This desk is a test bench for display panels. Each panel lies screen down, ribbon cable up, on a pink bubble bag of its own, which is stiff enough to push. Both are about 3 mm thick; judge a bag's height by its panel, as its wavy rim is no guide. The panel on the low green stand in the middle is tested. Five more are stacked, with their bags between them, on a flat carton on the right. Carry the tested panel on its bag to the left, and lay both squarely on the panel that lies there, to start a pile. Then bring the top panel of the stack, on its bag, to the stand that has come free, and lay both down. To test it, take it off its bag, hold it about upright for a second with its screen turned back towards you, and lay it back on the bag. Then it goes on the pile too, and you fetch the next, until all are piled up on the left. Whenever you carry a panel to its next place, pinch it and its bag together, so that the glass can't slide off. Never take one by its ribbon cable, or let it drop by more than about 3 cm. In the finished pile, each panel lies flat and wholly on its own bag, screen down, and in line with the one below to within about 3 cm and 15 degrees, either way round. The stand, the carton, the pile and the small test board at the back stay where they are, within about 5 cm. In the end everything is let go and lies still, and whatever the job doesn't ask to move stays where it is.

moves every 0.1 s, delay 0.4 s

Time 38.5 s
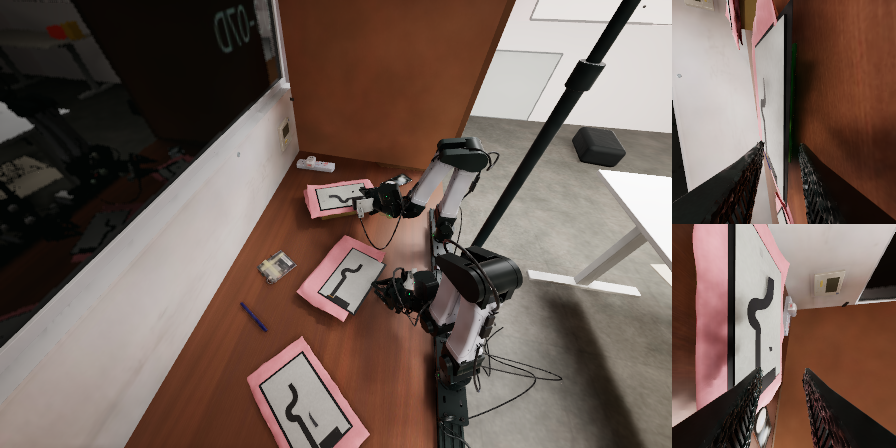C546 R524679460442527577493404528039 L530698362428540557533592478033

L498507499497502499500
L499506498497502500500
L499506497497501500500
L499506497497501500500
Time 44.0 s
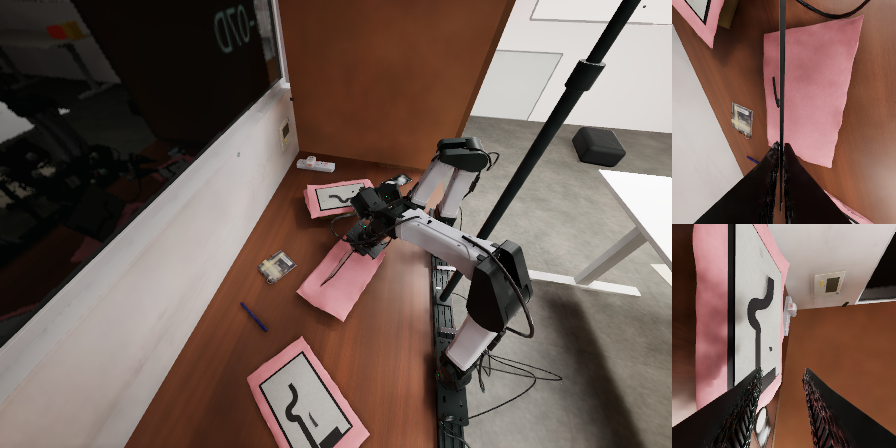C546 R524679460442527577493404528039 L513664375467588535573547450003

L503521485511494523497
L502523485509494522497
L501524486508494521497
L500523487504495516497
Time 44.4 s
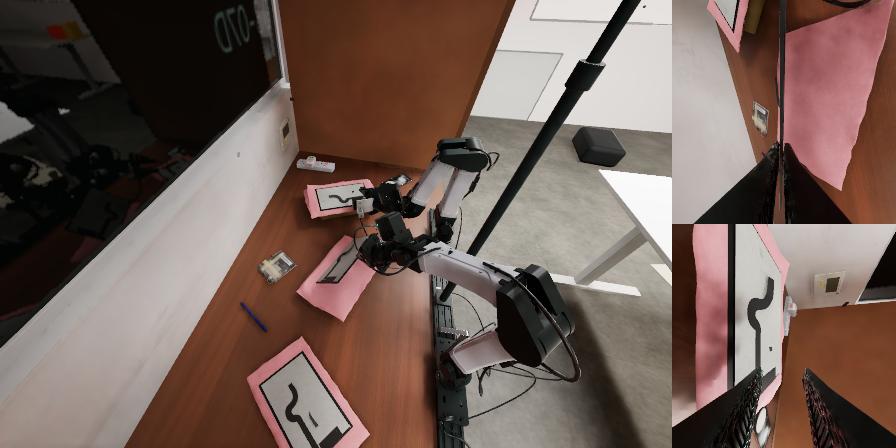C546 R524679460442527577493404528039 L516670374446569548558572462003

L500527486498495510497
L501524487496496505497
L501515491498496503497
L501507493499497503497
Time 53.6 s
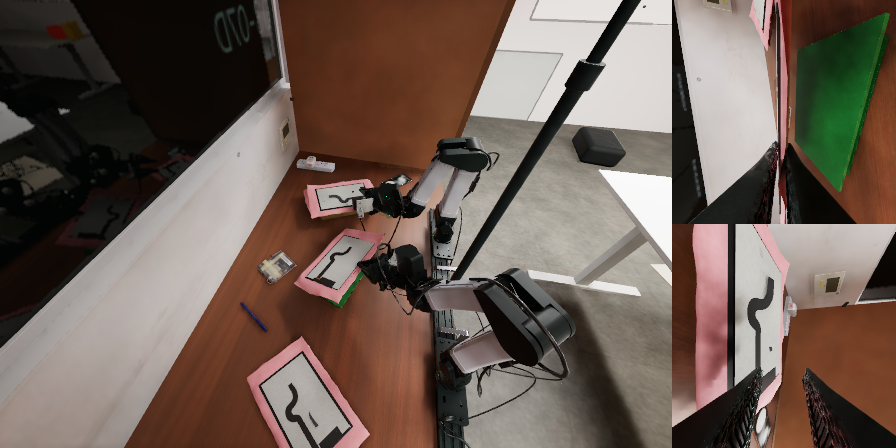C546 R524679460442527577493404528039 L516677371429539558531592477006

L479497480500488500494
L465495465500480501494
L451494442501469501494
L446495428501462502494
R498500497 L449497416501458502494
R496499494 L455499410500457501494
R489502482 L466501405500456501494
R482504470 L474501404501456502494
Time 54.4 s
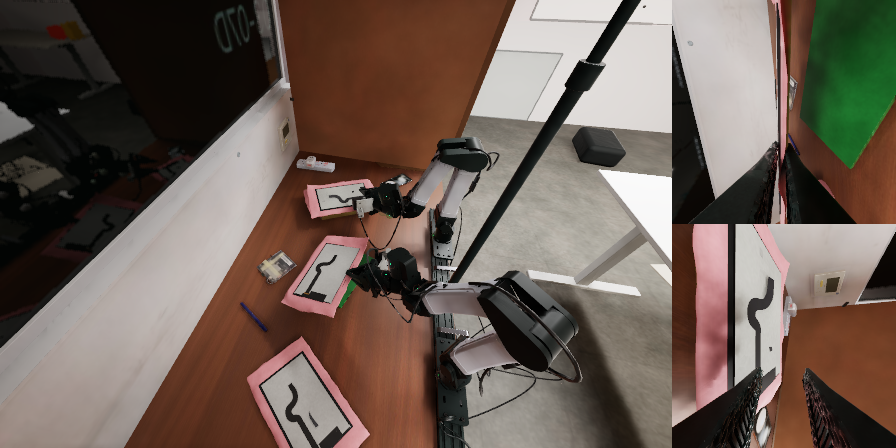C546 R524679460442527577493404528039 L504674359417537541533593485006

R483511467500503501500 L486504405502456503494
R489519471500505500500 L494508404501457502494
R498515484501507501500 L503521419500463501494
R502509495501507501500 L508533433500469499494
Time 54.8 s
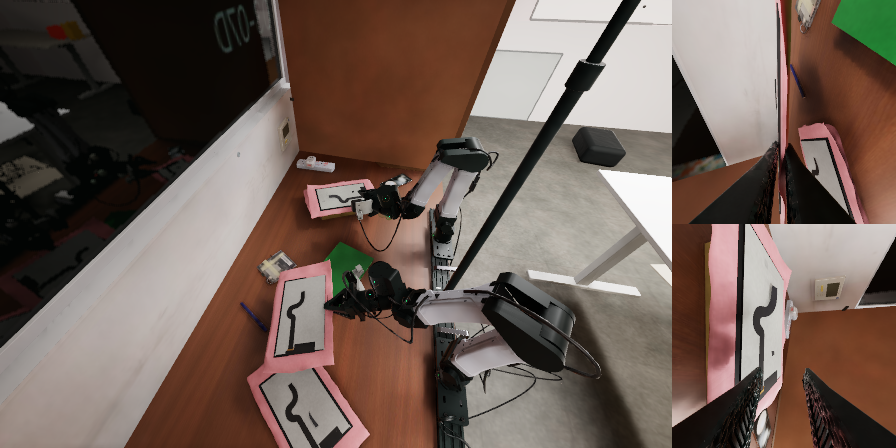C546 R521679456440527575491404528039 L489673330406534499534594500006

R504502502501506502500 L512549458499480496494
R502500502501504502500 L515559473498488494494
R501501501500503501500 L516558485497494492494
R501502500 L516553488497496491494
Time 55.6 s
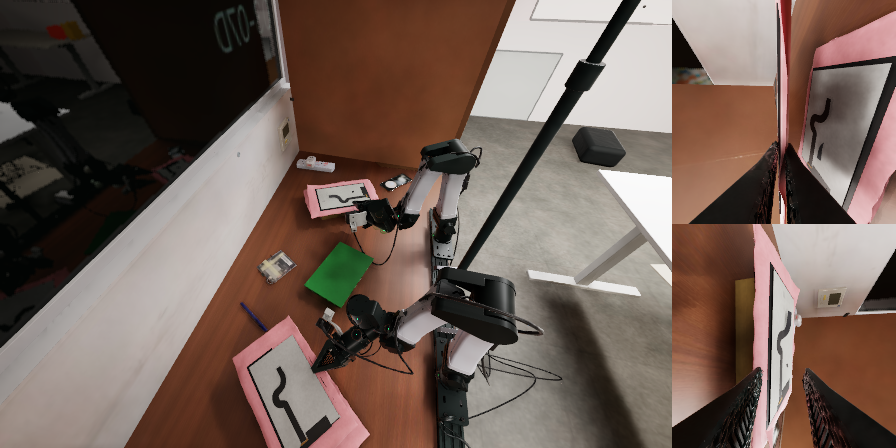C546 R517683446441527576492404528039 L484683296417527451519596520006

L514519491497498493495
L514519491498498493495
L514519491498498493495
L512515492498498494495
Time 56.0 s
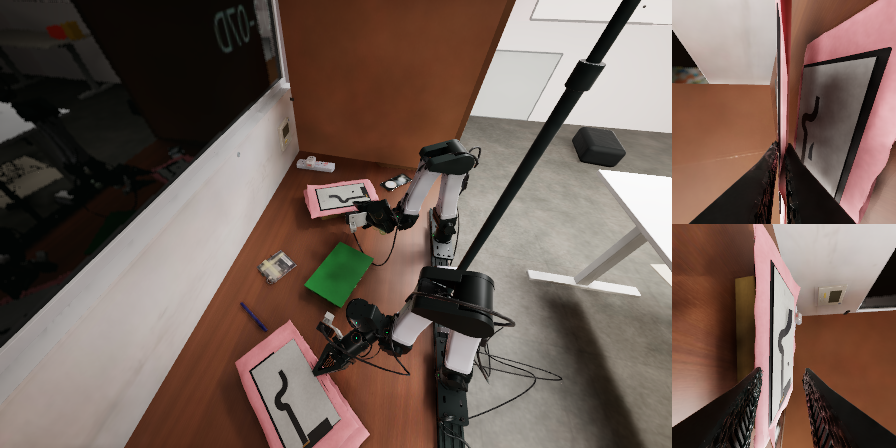C546 R517684446443527577493404528039 L484687296418527451520596520006

L508510495498498496495
L504505497
L502502499
hold
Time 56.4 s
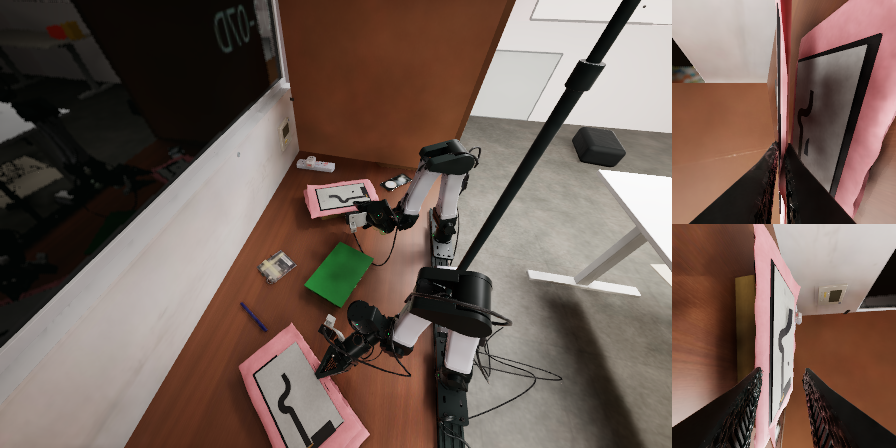C546 R517684446443527578493404528039 L486690294419530450523595519006

hold
hold
hold
hold
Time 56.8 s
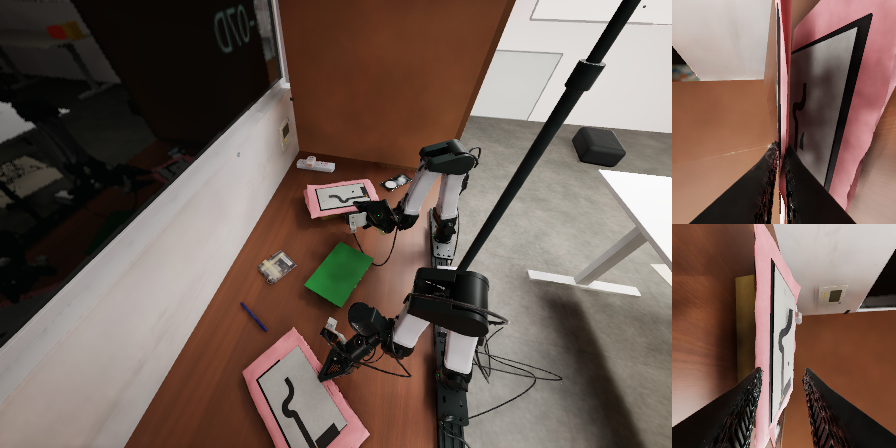C546 R517684446443527578493404528039 L487692293420531448525595519006

R499503500 L501501501500501500516
R499507500 L503503500500501500516
R500517500 L504507501500501500511
R501526500 L504511502
R503525501 L505517503
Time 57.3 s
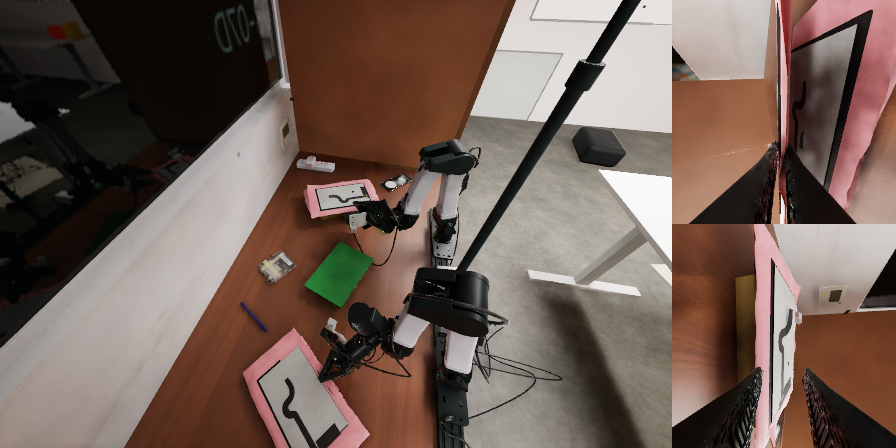C546 R517684446443527578493404528039 L488692293421531448525595518007

R505520501501499497500 L505520505
R503510505 L504519506
R504509508501499496500 L503516505
R503508511501498496500 L505509506
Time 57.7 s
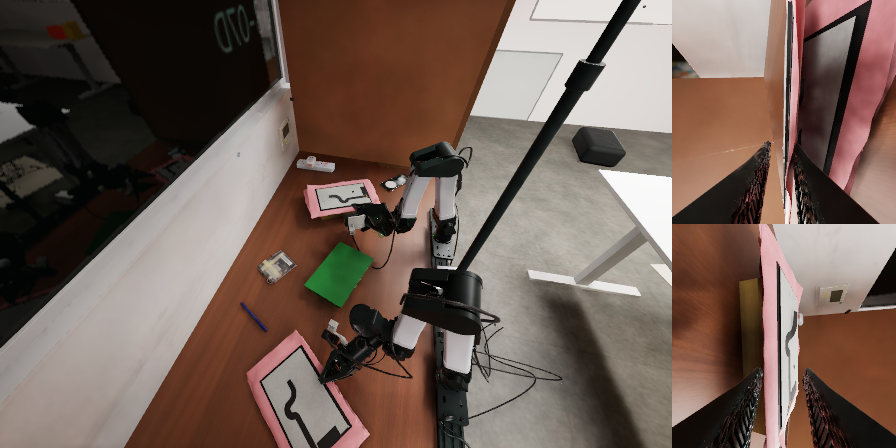C546 R516688446442526578495404528039 L489693292421530447524595519020

R502507514501498496500 L507505508
R503509511500498495500 L512502513
R503509507500498495500 L517501516
R503507503500498496500 L516496515
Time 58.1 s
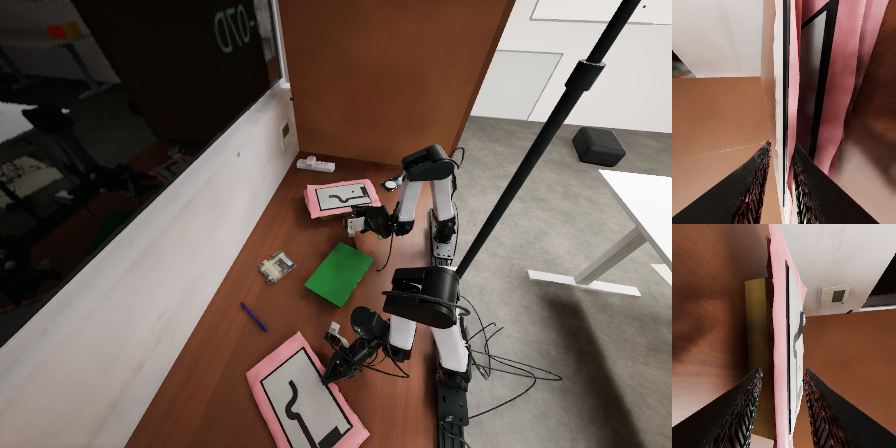C546 R516690447442524578497404528039 L490698293421530446524595518020

R503507502500498496500 L512490512503500504500
R503506502500498496500 L506483508504499504500
R504506502500498497500 L504480505503500503500
R504506503500499497460 L499478504504500504500
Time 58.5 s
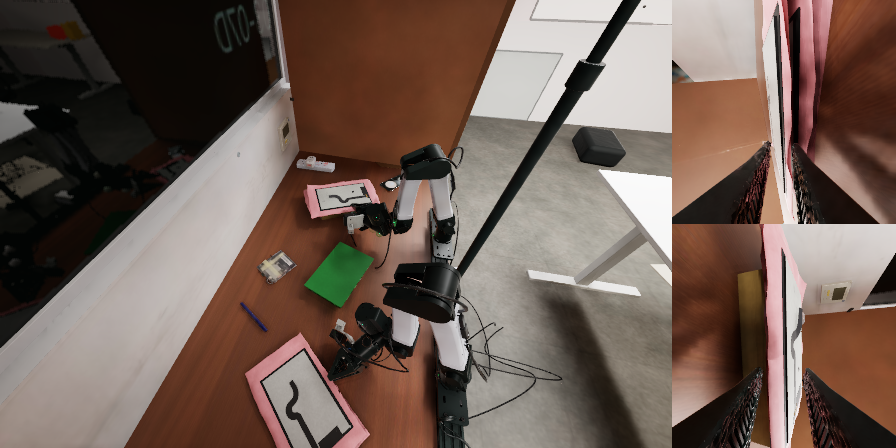C546 R516690450442525578496404528039 L495701296421532447528595515020

R504506502500499497460 L499482505503501503500
R504505501500499497487 L499491505502502501500
R504504501 L498495506503502501500
R504503501 L498498505502502501500
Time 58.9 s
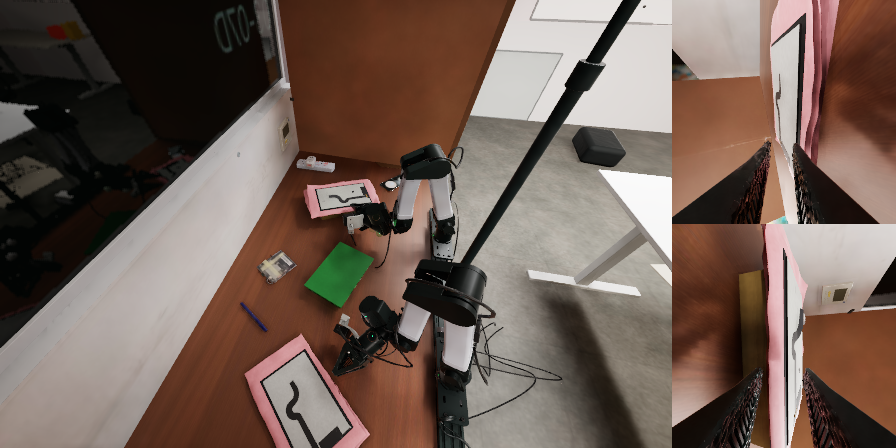C546 R515691450442525577495404528027 L497696298422531446526595516020

R504503501 L497498506502502501500
R504503499 L497498506502503501500
R504502497 L497498506502503501500
R505501491 L497498506502503501500
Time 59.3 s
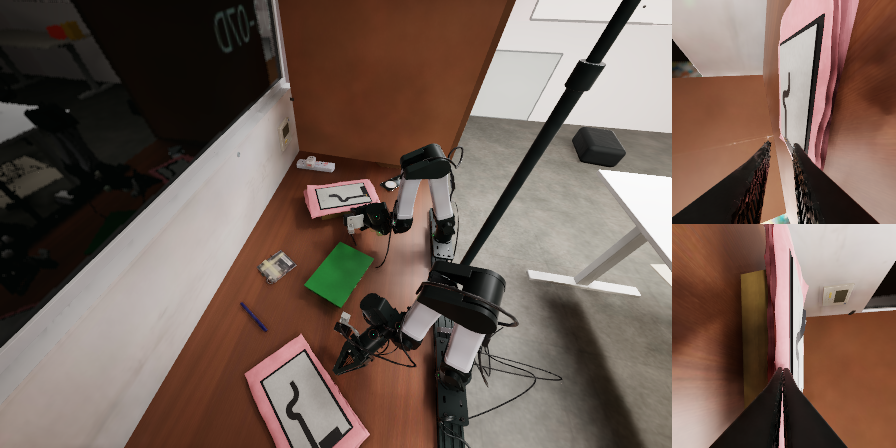C546 R515691451441526577494404528001 L497693297422530446525595517020

R505500484 L498499505
R506497480 L498500504
R506495477 L499500502
R505495481
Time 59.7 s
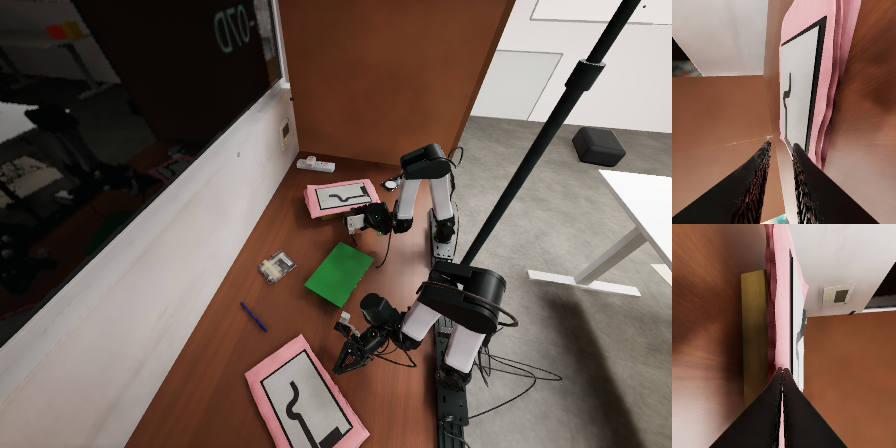C546 R515691451441526577494404528001 L497693298421530446524595518020

R503497486
R501497491
R500497493
R500497494
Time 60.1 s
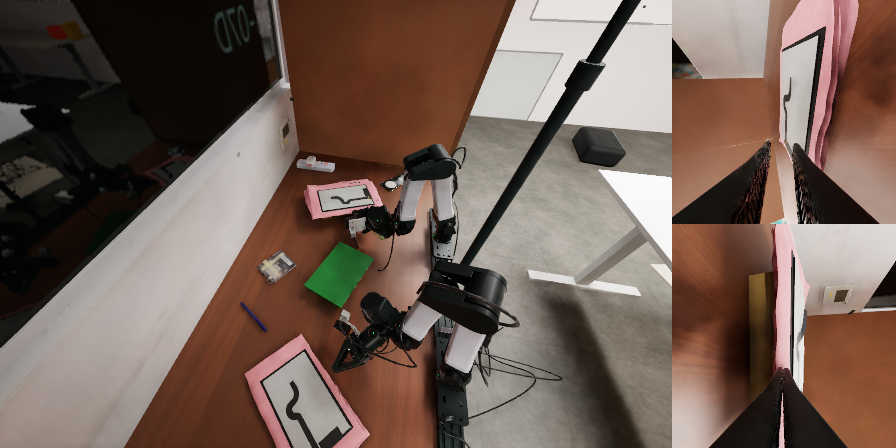C546 R517691446443526578493404527001 L497692299420530448524595519020

R500497494
R500498494
R499499495
R499502497500499500533
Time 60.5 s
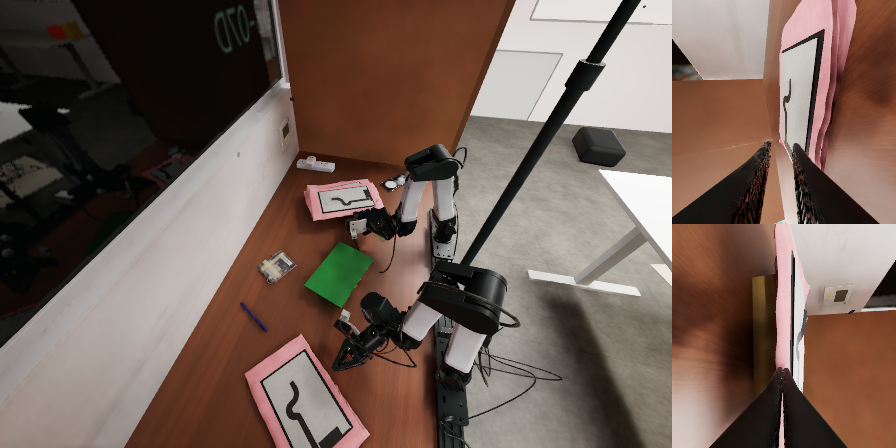C546 R518691445443527578493404528001 L497692299420530448524595518020

R499504498500499500533
R497502499500500502518
R496502499
R495500499
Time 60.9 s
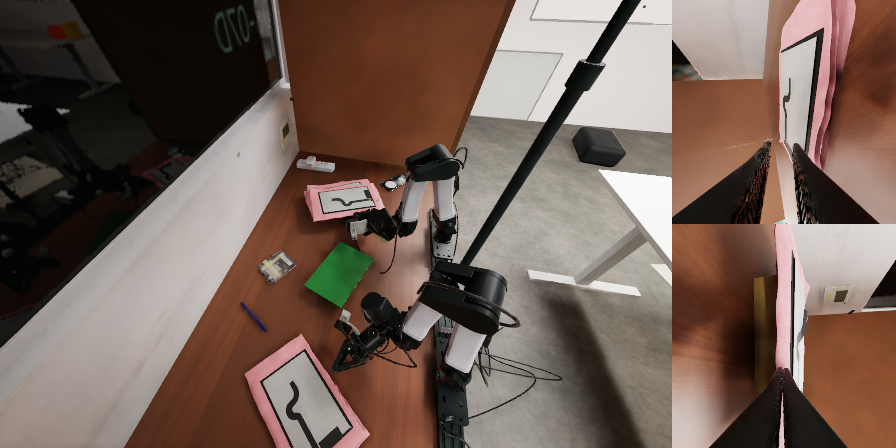C546 R519691444443527577492404528008 L497692299420531448525595518020

R496499500
R496497501
R496497501
R496497501
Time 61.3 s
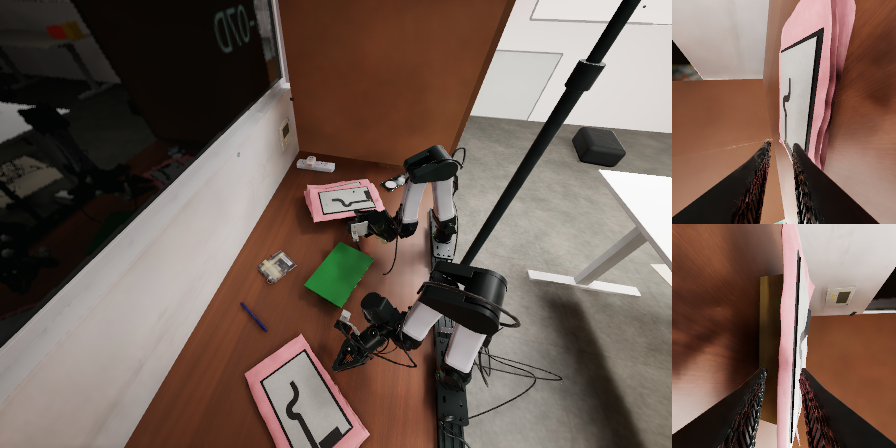C546 R519693443442528577491404527032 L497692299420531448525595518020

R495497501
R496498501
R497498501
R496497501
R497497501
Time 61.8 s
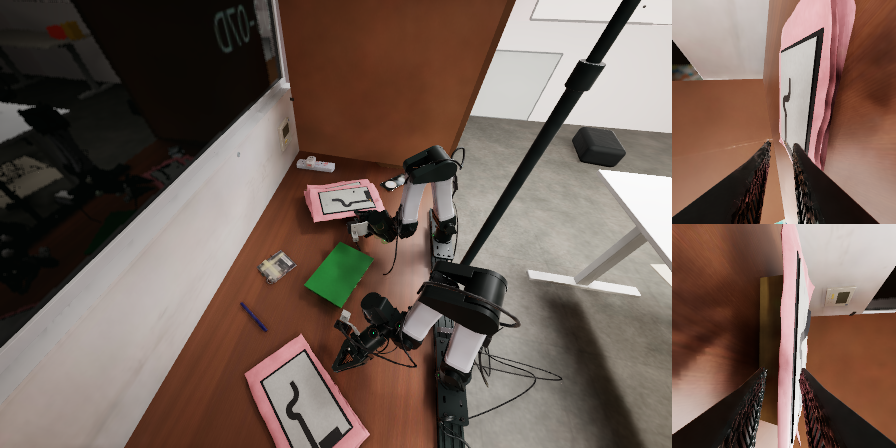C546 R519693443442527577491404527032 L497692299420531448525595518020

R497498501
R497498500
R498499500
hold
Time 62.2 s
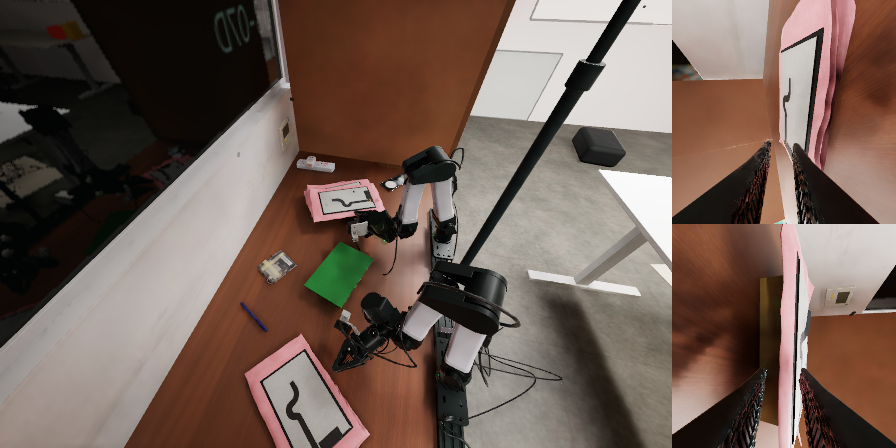C546 R519693443442527577492404527032 L497692299420531448525595518020

hold
hold
R501500503
R501500507
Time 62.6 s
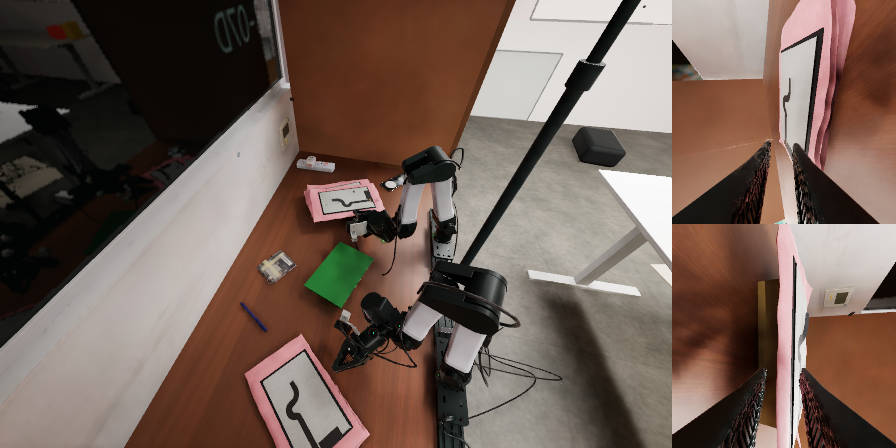C546 R518692443442526577493404528032 L497692299420531448525595518020

R501500515500501499500
R502502523
R501503519
R500505512500498497500
R500506503500497496500
R501505500500497497500
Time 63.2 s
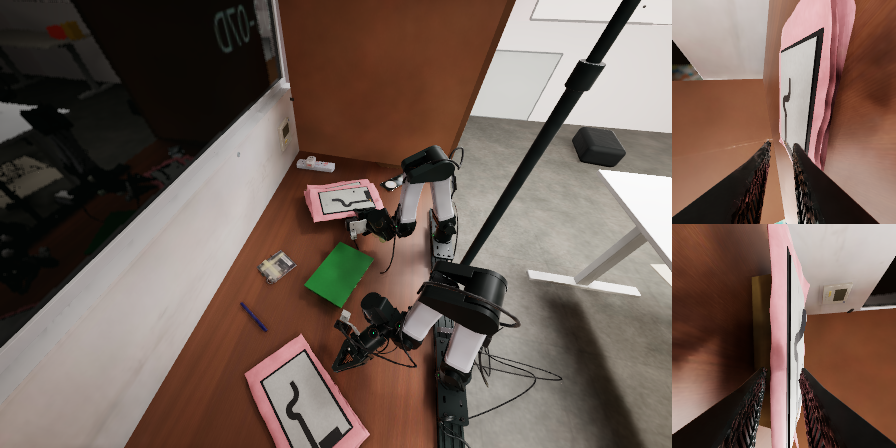C546 R518692446443525579495404527032 L497692299420531448525595518020

R501503499499497498500
R501503499499497498500
R502503499499498499468
R502503499499498499468
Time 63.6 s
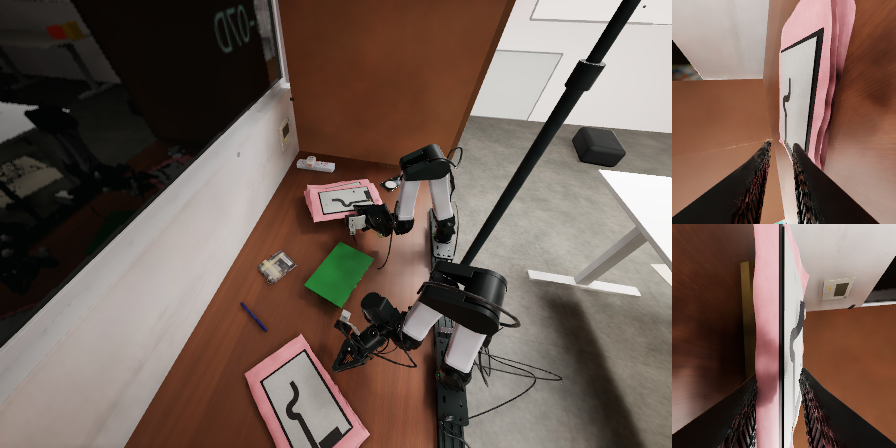C546 R518692451445525579495404527032 L497692299420531448525595518020

R503500500499499499489
R503500500498499499491
R503489500498499499491
R503480501498499500491
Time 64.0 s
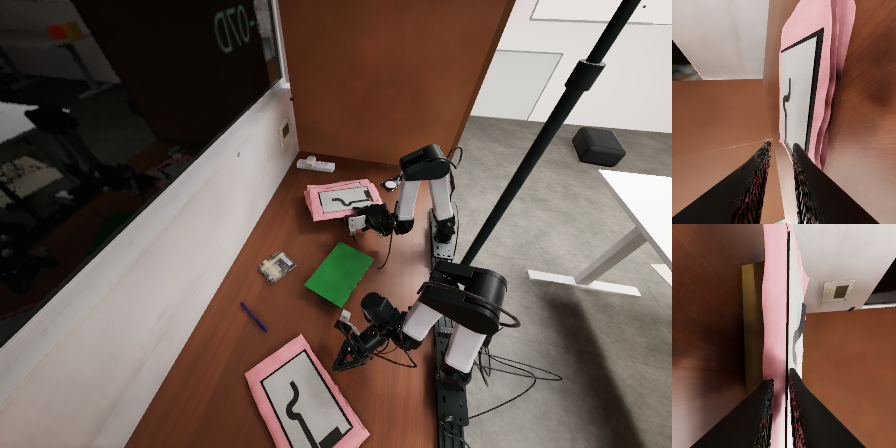C546 R517691451444525579494404526011 L497692299420531448525595518020

R501470503
R500468504498499501493
R499465503499499502494
R496463502500500504495
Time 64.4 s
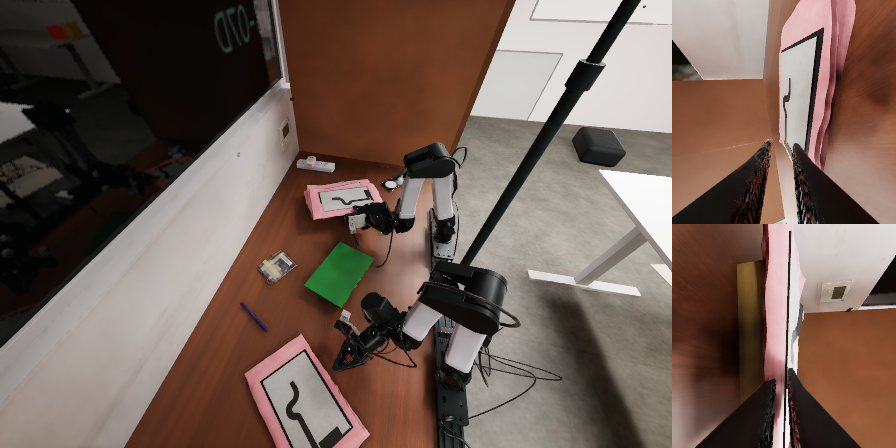C546 R518688451444525579493404525008 L497692299420531448525595518020

R495468501500500504496
R493468501500500506496
R492471501501501507496
R491474501501501508496
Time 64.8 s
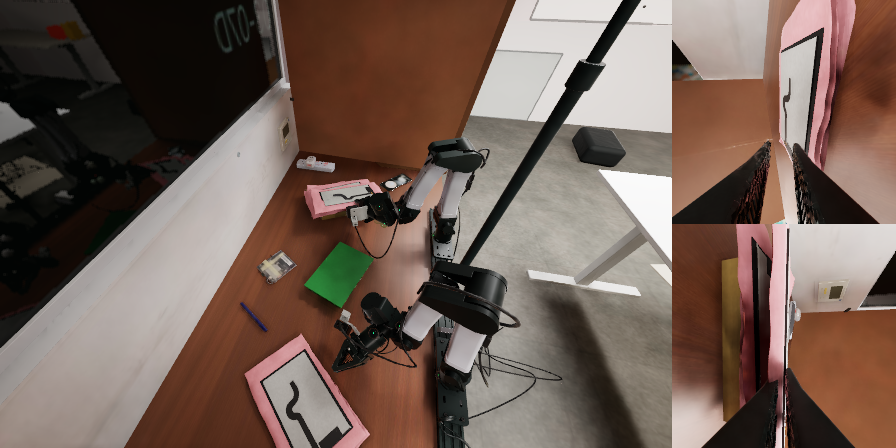C546 R519681452444529578489405528005 L497692299420531448525595518020

R492477501501501507496
R492478501501501507496
R492478501501501507496
R492479501501501507496
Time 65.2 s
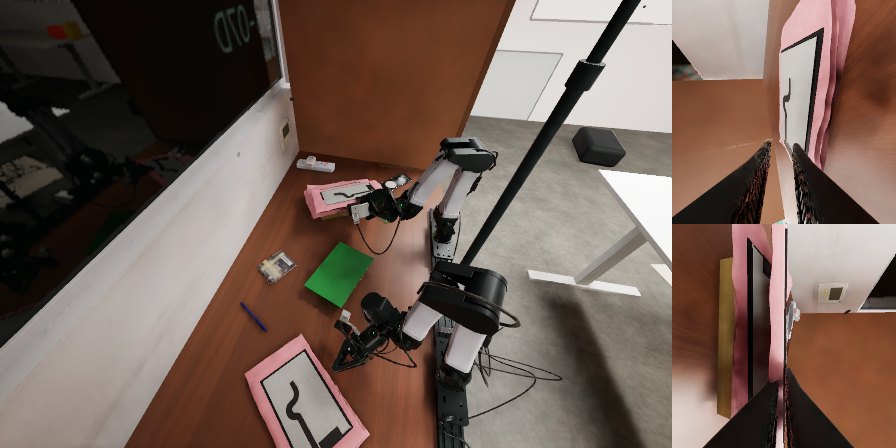C546 R520678452444531577486405528005 L497692299420531448525595518020

R494481501501501507496
R497488501501501504496
R499494501
R499496501
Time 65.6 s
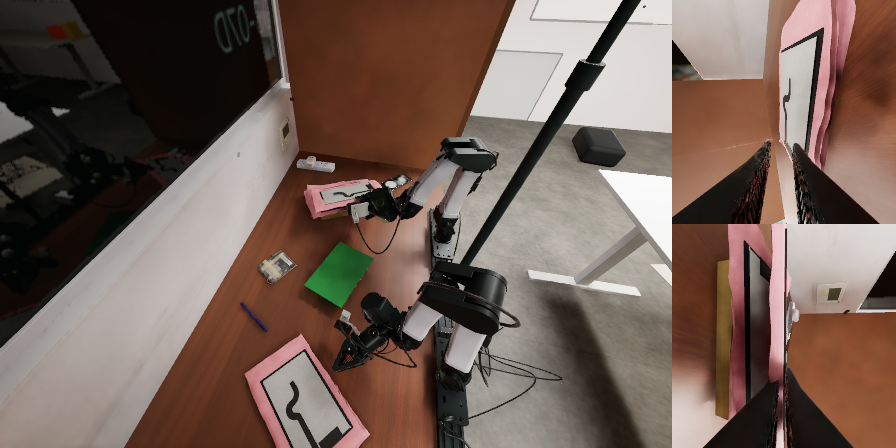C546 R519676452444530577488405528005 L497692299420531448525595518020

R500497501
R501498501
R501498501
hold
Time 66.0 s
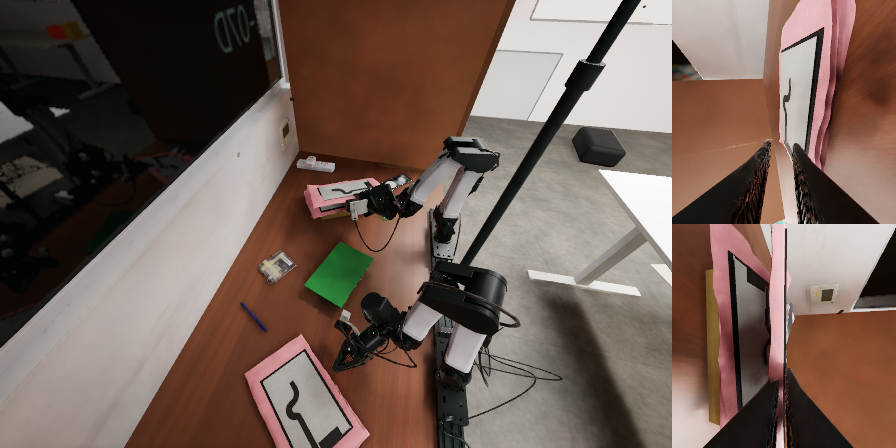C546 R518673452442528577491404528005 L497692299420530448525595518020

hold
hold
hold
hold
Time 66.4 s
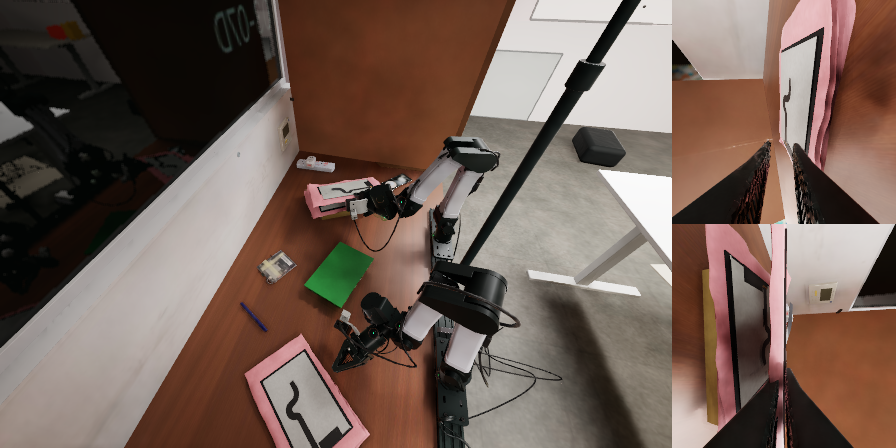C546 R518673452443527578492404527005 L497692299420530448525595518020

R498500496
R497499493500498500496
R491498475499492499496
R485497455498486498496
R481495431497479499496
R481493418495476500496
R488496410494474500496
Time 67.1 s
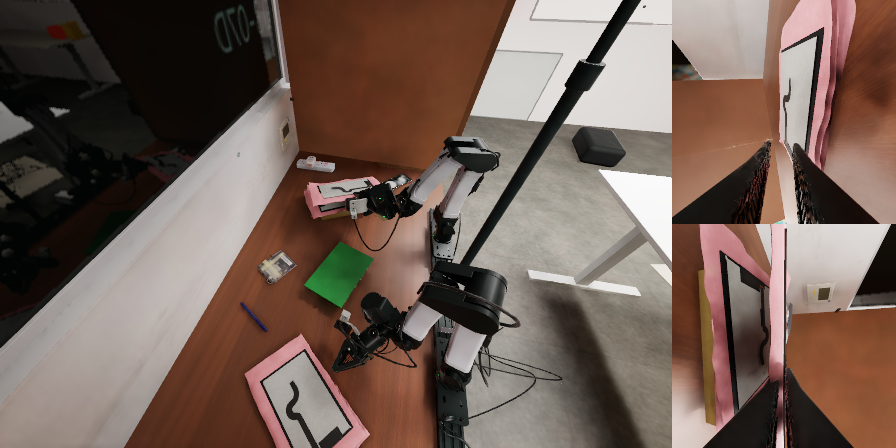C546 R517672451443526578492404527005 L497692299420530448525595518020

R494498409494474500496
R504501409494474500496
R511504409494474499496
R518510416494476498496
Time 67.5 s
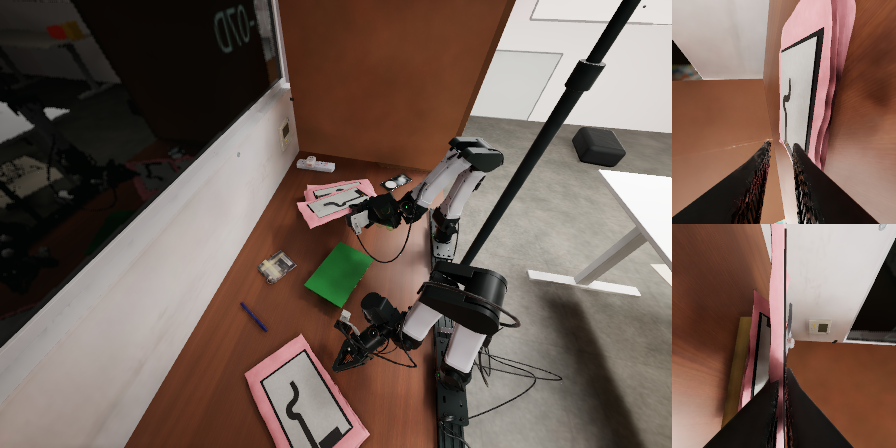C546 R511670428426530560482405525005 L497692299420530448525595518020

R522515423494478498496
R519525444496484497496
R515536462498489496496
R509537483499495496496
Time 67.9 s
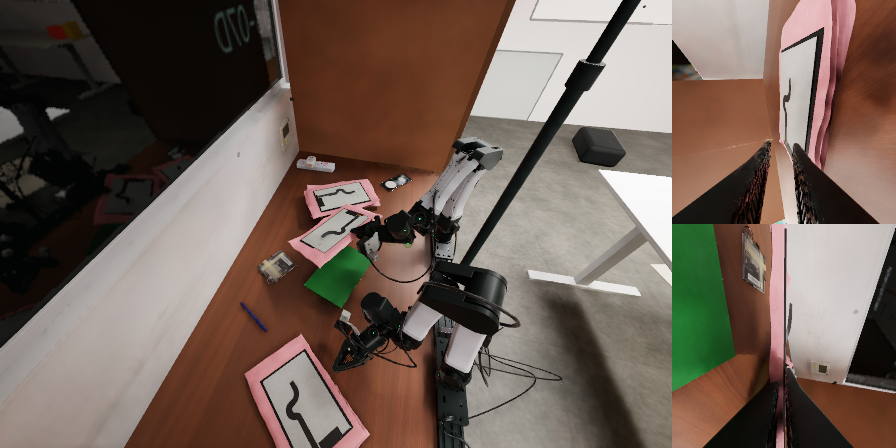C546 R512669400412532536474406521005 L497692299420530448525595518020

R508537495501498495496
R509532502503499495496
R509528504503499495496
R509523504503499495496
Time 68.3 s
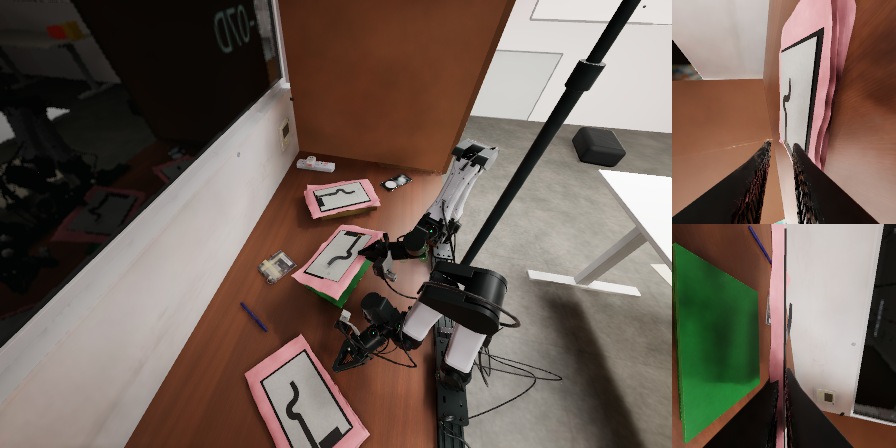C546 R517672377406532513471407522005 L497692299420530448525595518020

R509522504503499495496
R509522504503499495496
R509522504503499495496
R507518503503499496496
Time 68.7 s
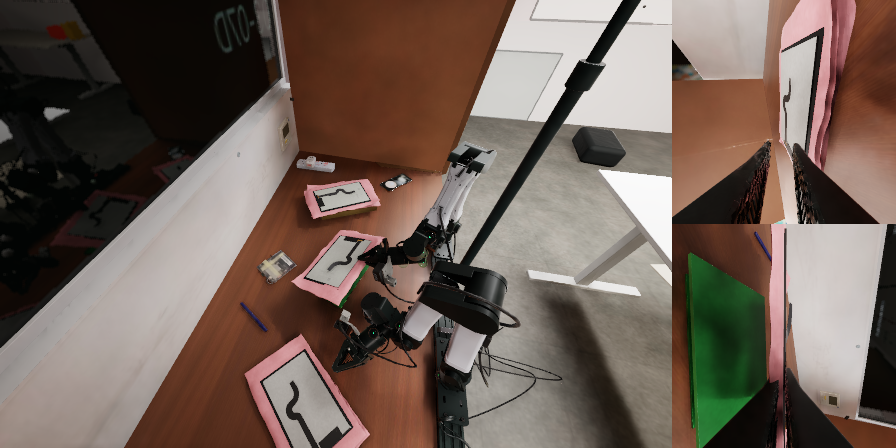C546 R517676375406532512471407522005 L497692299420530448525595518020

R504510501
R501504500
hold
hold
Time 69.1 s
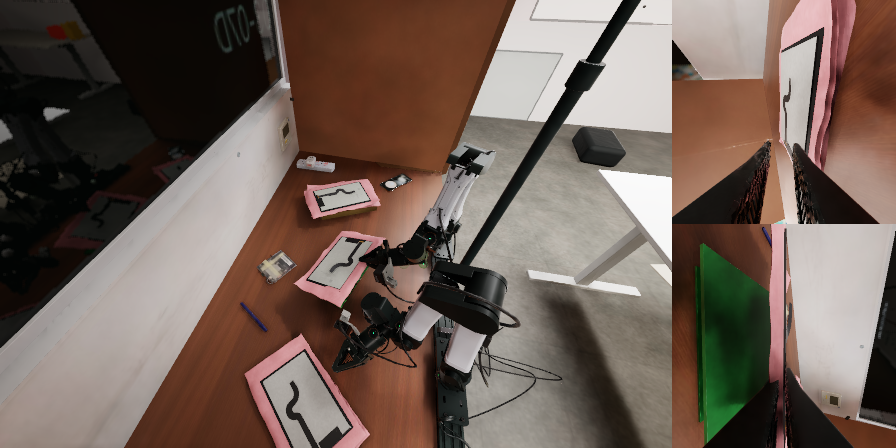C546 R518679376407534513469407520005 L497692299420530448525595518020

hold
hold
hold
hold
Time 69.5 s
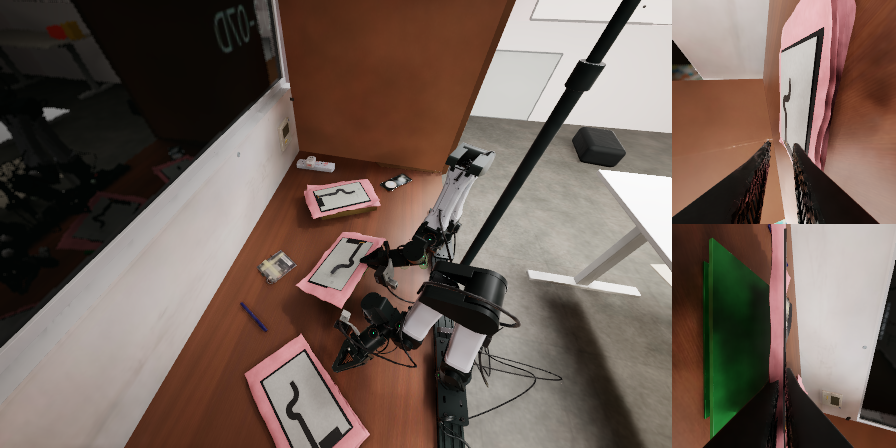C546 R519681377407535513468407520005 L497692299420530448525595518020

hold
R500503501
R500506501
R501511501500500499520
R502515500501500499520
R505521499501500499513
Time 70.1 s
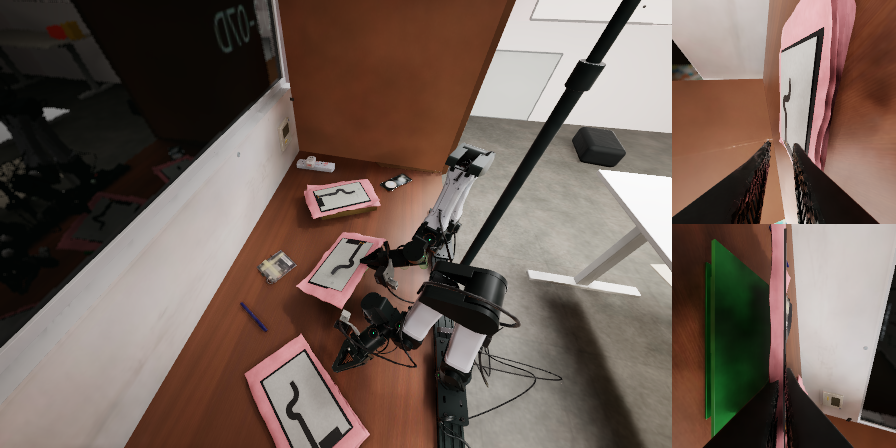C546 R519681376407535512467408520005 L497692299420530448525595518020

R508529498
R509532499
R508531500
R507522501
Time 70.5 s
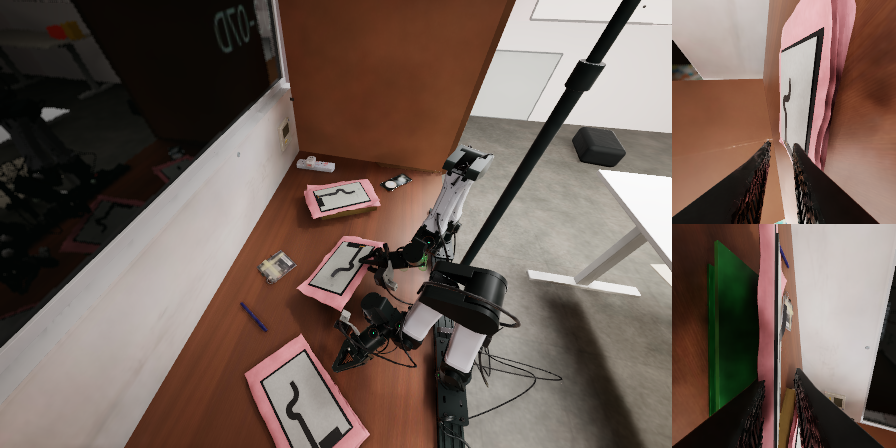C546 R518684376407535512468408521023 L497692299420530448525595518020

R506514502 L500500501
R509508499 L493498511501503496500
R513507496 L487495521501507493500
R520509492500501499500 L471487547505516488500
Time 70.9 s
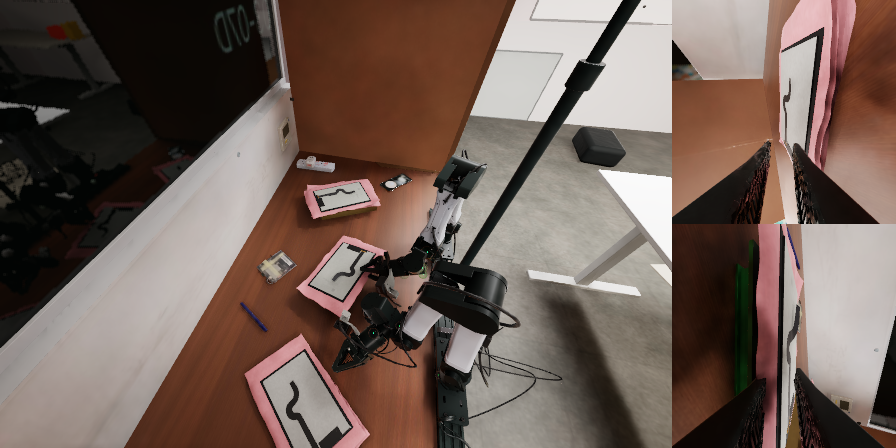C546 R520693374407535511467408520023 L497692299420530448525595518020

R524509490499502497500 L459482570509523484500
R523506490495503494500 L457481588512529480500
R518498488490504493500 L460483597513533477500
R508486487485504497500 L470489601513535474479
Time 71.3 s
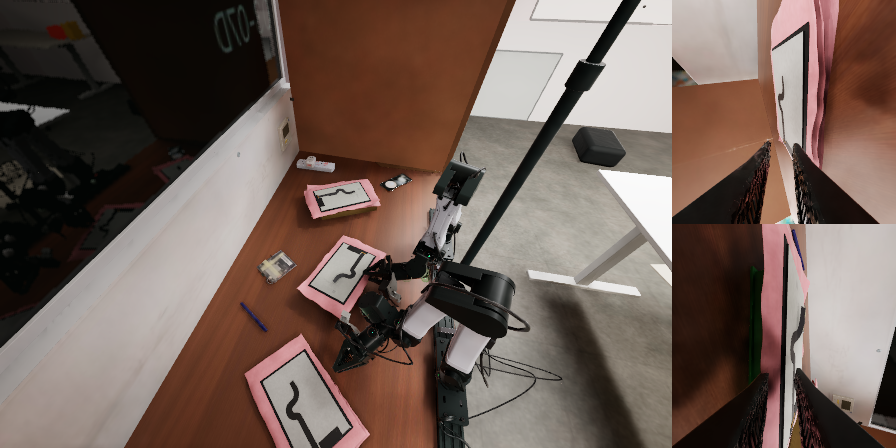C546 R523696372407536510467408519023 L497693300422536449534593514020

R503481487484504499500 L478497603511536472479
R504476496489502499477 L490506603510537469500
R506469501492501499477 L497509602510538469500
R502466510492502498495 L505510601510538469500
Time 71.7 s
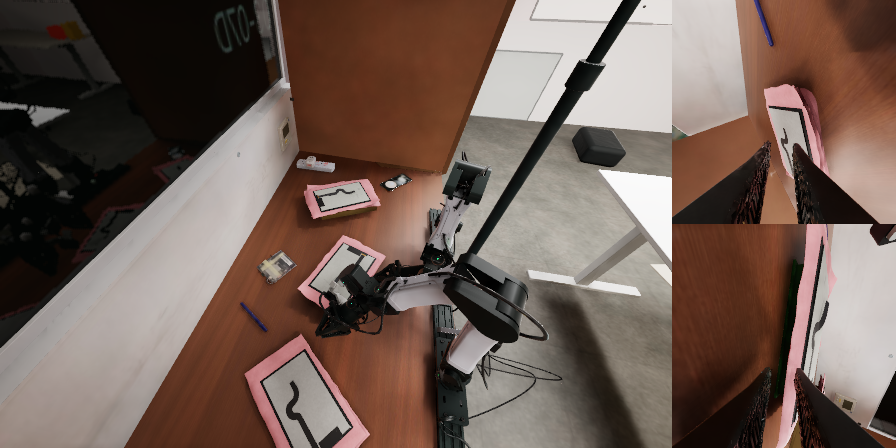C546 R532701372412545513457411515023 L484687323424558472558581508012

R500471520494503496500 L512512599510538469500
R497485538495506491500 L520516596511538468500
R496497556496510486500 L525518592511538468500
R502513560498509483500 L526518580511535471500
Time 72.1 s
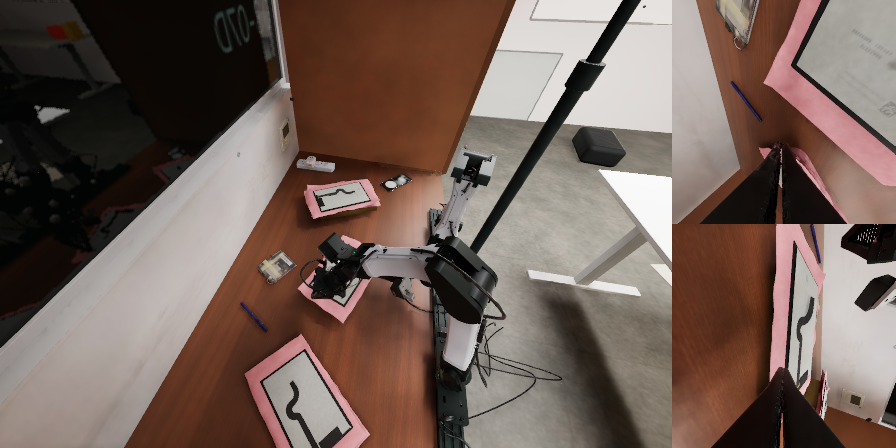C546 R534693373413547512456413523000 L480687352442581499581558491000

R508523553498507482500 L527517570511531475500
R511524533499502485500 L522513550510523482500
R510520518499499488500 L517509535508517488500
R507512505499497492500 L512505521506511492500
